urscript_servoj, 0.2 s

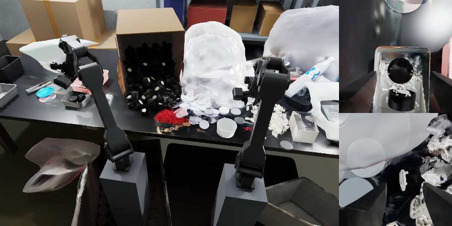R joints -9 110 78 -43 -3 -12, 408 -283 44, 26 1 -97, 6 -100 1, 36. L joints 42 126 114 -61 -18 -44, 337 599 114, 2 43 -90, 100 -3 1, 53. Camera -485 -30 714, 75 12 -65, 16 -99 0
servoj([-0.1493, 1.9198, 1.3633, -0.7523, -0.0505, -0.2052]) # right
rq_move(147) # right
servoj([0.7304, 2.1912, 1.9974, -1.0594, -0.3062, -0.7658]) # left
rq_move(97) # left

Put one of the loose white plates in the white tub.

servoj([-0.1485, 1.9472, 1.3775, -0.7455, -0.0495, -0.2134]) # right
rq_move(148) # right
rq_move(92) # left
